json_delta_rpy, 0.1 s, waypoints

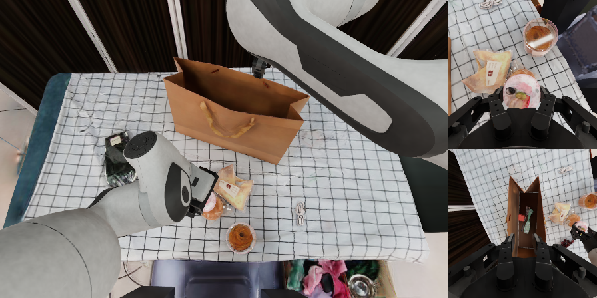R 613 -73 399, 6 -2 -100, -96 28 -7, 34. L 359 54 106, -15 -33 -93, -92 39 1, 61. Camera 234 11 840, 37 -1 -93, 3 -100 3

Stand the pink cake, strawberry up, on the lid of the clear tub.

{"right": {"position": {"x": 0.0, "y": 0.1, "z": 0.1}, "rotation": {"roll": 0.3, "pitch": -0.2, "yaw": 0.2}}, "left": {"position": {"x": -61.1, "y": -53.5, "z": 6.6}, "rotation": {"roll": 0.7, "pitch": -0.4, "yaw": 0.5}}}
